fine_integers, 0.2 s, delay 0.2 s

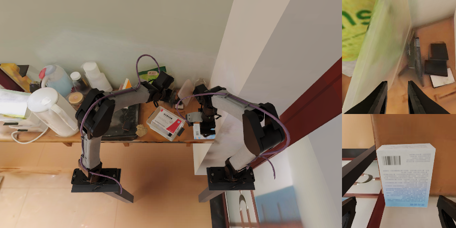R 219 -201 88, -7 -2 -100, 100 -2 -7, 88. L 405 2 116, 60 -15 -79, -31 -95 -5, 21. Camera -184 -23 922, 50 -1 -87, -1 -100 1
21904,-20126,8756,-22163,-21694,976,8847,40544,174,11556,28776,-4834,10006,2120

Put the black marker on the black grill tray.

22941,-20126,8614,-22288,-22216,26,8854,41194,-810,9394,28750,-4680,10272,2058
